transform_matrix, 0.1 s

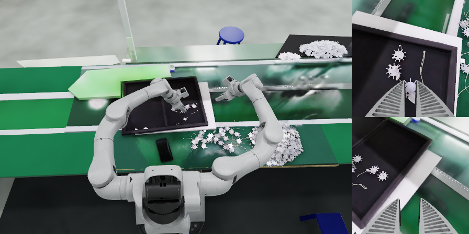R 646 -365 156, 38 32 -87, 65 -76 0, 38. L 605 -128 87, 14 -41 -90, -94 -33 0, 21. Camera -185 -37 1273, 52 -2 -85, -4 -100 0
right matrix: 0.658 0.651 0.379 0.646 0.567 -0.759 0.320 -0.365 0.496 0.004 -0.869 0.156; gripper: 0.038
left matrix: 0.299 -0.944 0.141 0.605 -0.851 -0.330 -0.409 -0.128 0.432 0.002 -0.902 0.087; gripper: 0.021

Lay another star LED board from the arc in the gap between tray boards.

right matrix: 0.657 0.652 0.378 0.646 0.568 -0.758 0.320 -0.365 0.496 0.004 -0.869 0.155; gripper: 0.039
left matrix: 0.356 -0.920 0.166 0.625 -0.830 -0.393 -0.397 -0.119 0.430 0.004 -0.903 0.084; gripper: 0.014
